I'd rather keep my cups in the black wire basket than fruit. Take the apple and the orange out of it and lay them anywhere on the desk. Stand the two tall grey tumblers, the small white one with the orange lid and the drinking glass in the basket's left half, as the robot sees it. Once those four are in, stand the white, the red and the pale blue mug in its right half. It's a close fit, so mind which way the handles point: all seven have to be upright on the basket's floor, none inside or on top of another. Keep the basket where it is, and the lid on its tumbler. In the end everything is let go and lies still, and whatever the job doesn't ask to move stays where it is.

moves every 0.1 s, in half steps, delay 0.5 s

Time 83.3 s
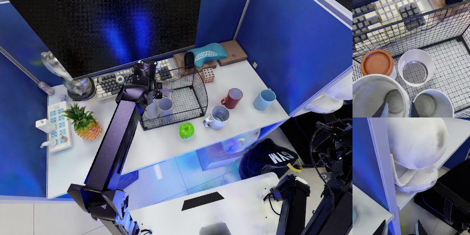C563 R639626310552531580584500445023 L478638353504574568600500494019

L558496483502502499500
L593508473507506498500
L604518472509506496500
L607526475511506497500
L607528477511504497500
L604528478511504497500
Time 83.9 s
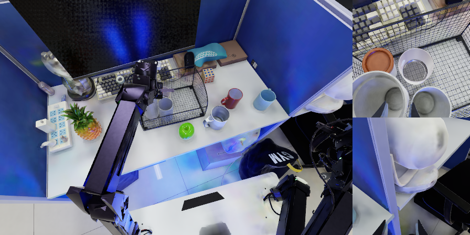C563 R639626310552531580584500445023 L480637352503574567600501495019

L604530478511504497500
L604534478509504496506
L607538477509504496506
L607538477509504496500
L605538476509504496500
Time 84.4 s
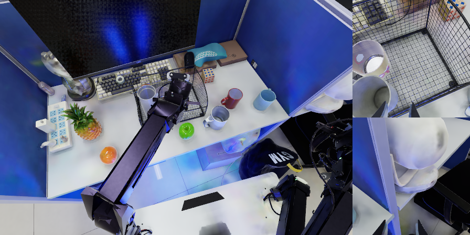C563 R639626310552531580584500445023 L505643344509570571599500488019

L605538476509504498500
L605538474509504498500
L598532479509502496500
L589524481510502494500
L567518488507500496500
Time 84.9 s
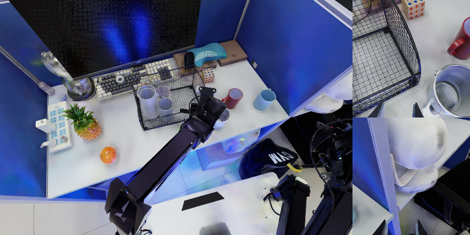C563 R639626310552531580584500445023 L531651337514565575598500482025

L554516490505500497500
L527508498
L510504500
hold
hold
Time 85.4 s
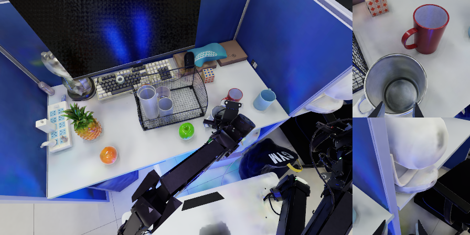C563 R639626310552531580584500445023 L554660331519561577597500477025

hold
L505514522
L509526537
L509530531
L505524528
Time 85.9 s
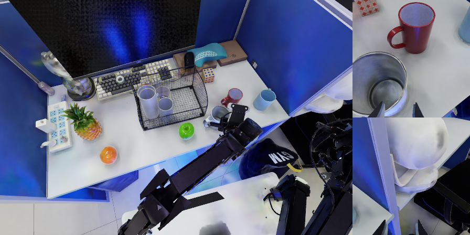C563 R639626310552531580584500445023 L559661330519560578597499476025

L508518525
L511518521
L508518516
L505514514
L505510512
L507510512
